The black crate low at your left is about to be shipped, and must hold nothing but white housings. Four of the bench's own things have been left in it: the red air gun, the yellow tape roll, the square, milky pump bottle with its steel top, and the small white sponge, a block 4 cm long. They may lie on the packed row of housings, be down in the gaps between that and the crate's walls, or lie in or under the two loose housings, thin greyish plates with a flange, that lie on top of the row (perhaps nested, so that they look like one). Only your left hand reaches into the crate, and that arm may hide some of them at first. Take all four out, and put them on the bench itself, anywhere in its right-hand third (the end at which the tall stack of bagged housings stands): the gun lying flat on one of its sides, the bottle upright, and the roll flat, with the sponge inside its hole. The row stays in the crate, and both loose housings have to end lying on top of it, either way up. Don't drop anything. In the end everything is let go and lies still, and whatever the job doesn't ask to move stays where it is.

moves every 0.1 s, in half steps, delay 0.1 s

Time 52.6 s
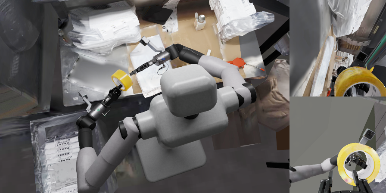C576 R487798350421478443467594509042e605788350 L473816338563516576493403525017e450762221

R500496500
hold
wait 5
R489496490
R476494477
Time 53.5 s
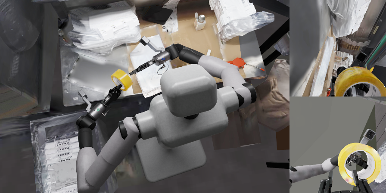C576 R486797350421478443467594509042e604788349 L472816338563516576493403525017e450762221

R470490469
R471490473
R472488478
R470488477
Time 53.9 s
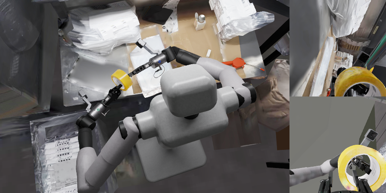C576 R480795345421478443467594509042e602790348 L472816338563516576494403525017e450762221

R472490478
R475492479
R485494489499500502460
R496496494499498502460
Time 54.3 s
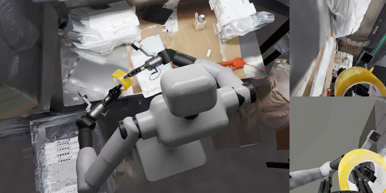C576 R476794341421478443467594509030e599791347 L472816338563516576494403525017e450762221

R498500499500500500470
R500500500500500500481
R500500500500500500482
R502500501500500500482
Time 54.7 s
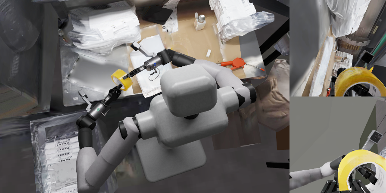C576 R475794341421477442466594509019e599791347 L473816338563515576493403525017e450762221

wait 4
L498502499500500500519
L498502499500500500519
L500502500500500500516
L504500499
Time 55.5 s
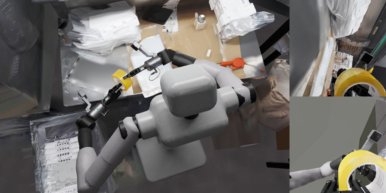C576 R476794341421478443467594509019e599791347 L472816338562516577493403525034e450762221

L504500499
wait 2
L487496481
L474492466
R515504511 L451504433497492503500
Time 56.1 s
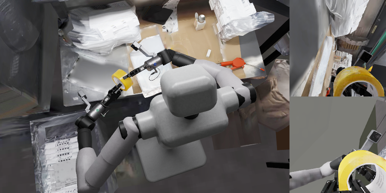C576 R476794341421477442467594509019e600791347 L470814335563515576493403524035e451760219

R532510524 L441512408496486505500e519440458
R568520542528502499490 L447538389494470506500e554440440
R593526551553502499490 L460562381490460511500
R612520561569502502490 L466570376490452511500
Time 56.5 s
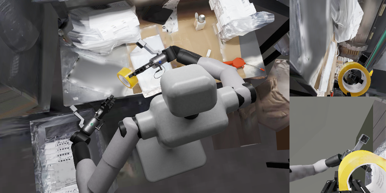C576 R487797347421487439466590525019e609786350 L460820316548519586495403525035e461752210

R617520561577502503490 L465568378492450512500
R620520562578502501490 L463568378487452513500e628494465
R621520560575502498490 L466570376483452513500e628500478
R620522562563500483490 L456564381480452516495
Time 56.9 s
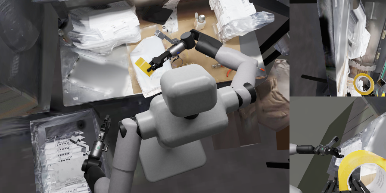C576 R511802358421519442465564569019e628773354 L453834293515529594496405530035e483749202

R620524562552502471490 L458566380473454516495
R620526564537504453490e563432494 L456568381464454517494e604494504
R620530562526506437490e542436502 L455568379459454520500e604500512
R617524561520510435490 L451560382456458519500
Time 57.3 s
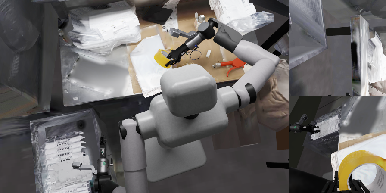C576 R536809370434558452484551584019e642760353 L444848269480550584496414550029e502748202

R616524556518512434490 L457558384452462516500
R620526549521516444490 L462556381451466513500
R620522545528516455490 L467556379448470510500
R629524538537518466490 L472554376446476505495
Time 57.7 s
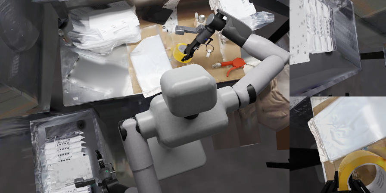C576 R560815379460586469513539591019e649749350 L436860245458573553487437576028e513748204

R629524529540520476490 L477552380444480502495
R628524520538518481490 L480548385446482498495
R623524517536516481490 L483544395450484498500e476514496
R594518511526514486490 L485532421463490498500e470510494
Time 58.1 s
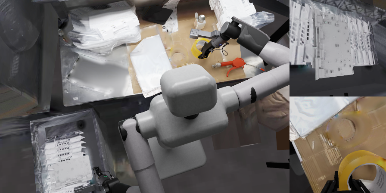C576 R583820386471596500528508596019e660738337 L432870221453587515476471592023e514750205

R566512504517510489490 L492526449475494498500
R536508500506504494490 L496514475487496500500
R515504499 L501506492
R504502501
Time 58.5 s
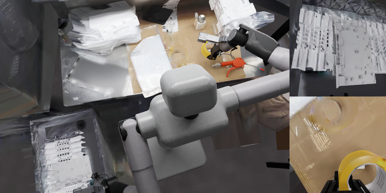C576 R591821386475597508531501595019e663730330 L431874214453588504473481594022e511752205

R505502504
R505502504
R505502504
hold
hold
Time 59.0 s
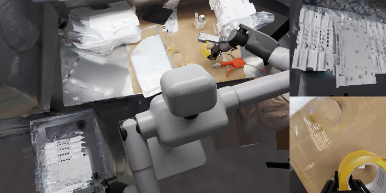C576 R592821386476597508532500595019e663731331 L431874214453588504473481594022e511752205

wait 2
R496518501500500494490 L494514500
R493534502499500489490 L489526502
R487550495498500493490 L483532507
R491556497499500496490 L481532506e466522499
R496546494 L481532506e464520500
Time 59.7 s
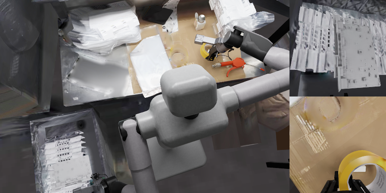C576 R591830387482598509532498595019e662736334 L429879214453588503472482594022e508756206

R498534495 L483532507
R499516497 L483530507
R499506497 L483528507
L488516504502500501478
